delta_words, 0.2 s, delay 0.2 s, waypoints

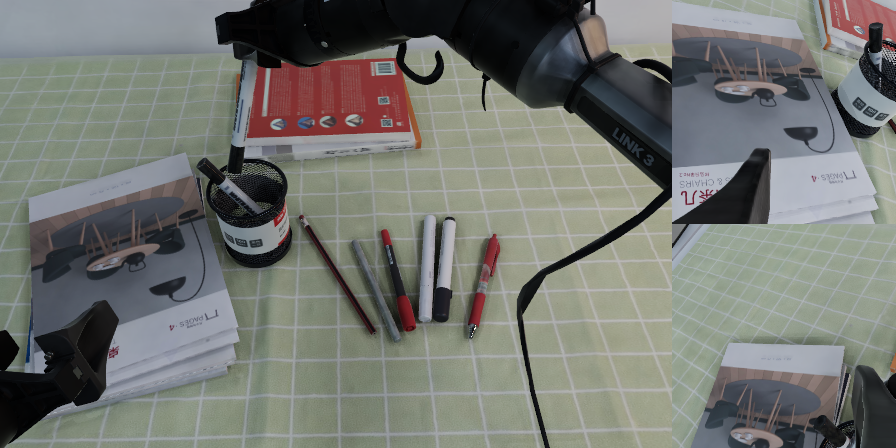R -85 297 445, -66 53 52, 74 39 54, 14. L -232 382 201, 13 42 90, 93 -37 3, 93. Camera 558, -2 78 62, 100 3 0

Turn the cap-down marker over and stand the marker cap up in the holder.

R right 11 up 10 away 3 tipnear 4 cw 10 tipleft 9 close 4 L right 29 up 26 away 38 tipnear 3 ccw 1 tipright 8 close 14
